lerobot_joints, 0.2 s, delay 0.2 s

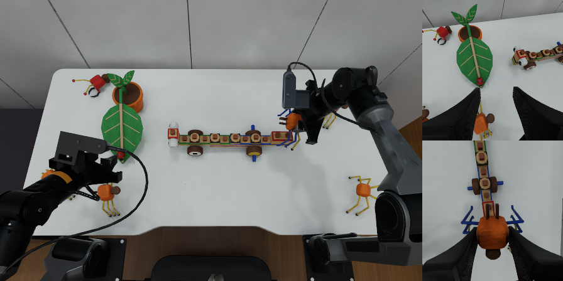R joints 2 91 -73 9 68 -81, 320 -244 201, 11 18 -98, 99 -12 9, 43. L joints -8 42 -32 -9 43 8, 212 248 233, 62 -22 -75, -25 -96 8, 46. Camera -1 -1 854, 38 -1 -93, -2 -100 1
{"right_j1.pos": 2.1, "right_j2.pos": 90.8, "right_j3.pos": -72.7, "right_j4.pos": 9.1, "right_j5.pos": 68.1, "right_j6.pos": -81.1, "right_grip.pos": 43, "left_j1.pos": -8.3, "left_j2.pos": 41.7, "left_j3.pos": -32.3, "left_j4.pos": -8.5, "left_j5.pos": 43.3, "left_j6.pos": 8.3, "left_grip.pos": 46}

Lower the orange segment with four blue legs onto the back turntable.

{"right_j1.pos": 11.3, "right_j2.pos": 90.3, "right_j3.pos": -77.4, "right_j4.pos": 9.6, "right_j5.pos": 68.5, "right_j6.pos": -73.7, "right_grip.pos": 0, "left_j1.pos": -8.2, "left_j2.pos": 41.5, "left_j3.pos": -32.8, "left_j4.pos": -8.6, "left_j5.pos": 42.7, "left_j6.pos": 9.5, "left_grip.pos": 46}
